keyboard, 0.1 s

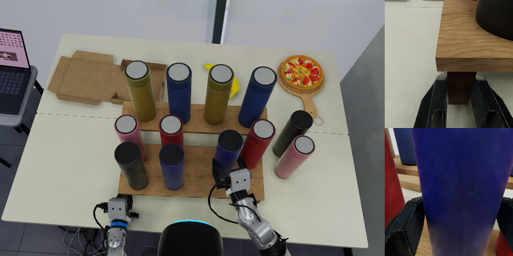R 113 846 332, -27 2 96, 96 -1 27, 63. L -191 1003 274, 4 28 96, 100 0 -4, 20. Camera 1029, 2 89 45, 100 -2 0

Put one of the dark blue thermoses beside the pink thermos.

R> d14 s8 e2 x41 L> x20
